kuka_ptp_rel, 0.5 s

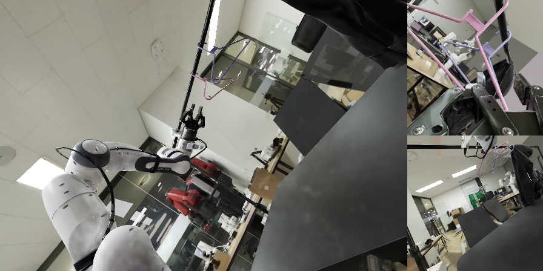R joints 14 14 15 -103 -108 92 -107, 709 78 621, 61 -76 20, -64 -33 69, 42. Camera -53 -562 327, 68 71 19, 48 -23 -85

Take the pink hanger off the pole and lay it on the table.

PTP_REL {A1 -0.01, A2 -0.08, A3 -0.05, A4 -0.01, A5 0.15, A6 0.30, A7 0.07}
